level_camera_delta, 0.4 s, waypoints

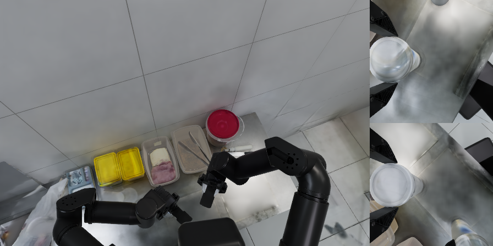R 130 1197 263, 0 100 0, -92 0 38, 82. L -71 1244 174, 0 100 0, -67 0 -74, 84. Camera 1370, 1 89 45, 100 -1 0

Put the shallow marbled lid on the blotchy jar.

R500500500500500500488 L500502499500498501495
